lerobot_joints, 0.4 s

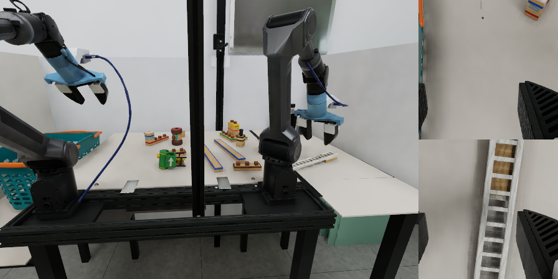R joints -49 79 -47 -4 42 18, 191 -519 89, 18 -30 -94, -89 -46 -3, 59. L joints 3 41 -49 -9 61 12, 218 272 235, 66 -7 -75, -9 -100 1, 59. Camera -494 -54 318, 95 -8 -31, -9 -100 0
{"right_j1.pos": -48.8, "right_j2.pos": 79.4, "right_j3.pos": -47.2, "right_j4.pos": -4.3, "right_j5.pos": 42.4, "right_j6.pos": 17.7, "right_grip.pos": 62, "left_j1.pos": 3.3, "left_j2.pos": 41.2, "left_j3.pos": -48.5, "left_j4.pos": -9.2, "left_j5.pos": 60.8, "left_j6.pos": 11.6, "left_grip.pos": 62}

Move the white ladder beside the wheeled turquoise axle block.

{"right_j1.pos": -50.6, "right_j2.pos": 83.6, "right_j3.pos": -47.1, "right_j4.pos": -5.1, "right_j5.pos": 41.7, "right_j6.pos": 18.8, "right_grip.pos": 63, "left_j1.pos": 3.3, "left_j2.pos": 41.2, "left_j3.pos": -48.5, "left_j4.pos": -9.2, "left_j5.pos": 60.8, "left_j6.pos": 11.6, "left_grip.pos": 63}
